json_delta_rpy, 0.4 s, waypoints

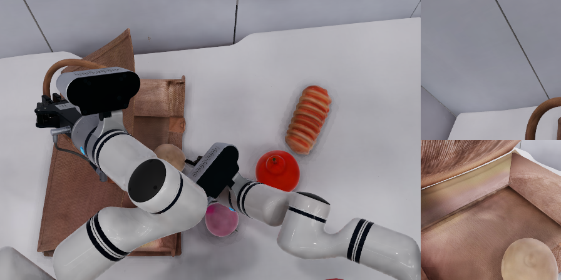R 403 73 45, 48 52 -71, 73 -69 -1, 35. L 471 260 276, 64 53 -55, 29 -83 -47, 10. Camera 110 59 1032, 34 -4 -94, -12 -99 0

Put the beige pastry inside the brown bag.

{"right": {"position": {"x": 15.3, "y": 15.7, "z": -0.3}, "rotation": {"roll": -0.2, "pitch": -0.2, "yaw": -0.3}, "grip": 0.25}, "left": {"position": {"x": -0.2, "y": 0.0, "z": -0.5}, "rotation": {"roll": -0.1, "pitch": 0.0, "yaw": 0.0}, "grip": 0.07}}
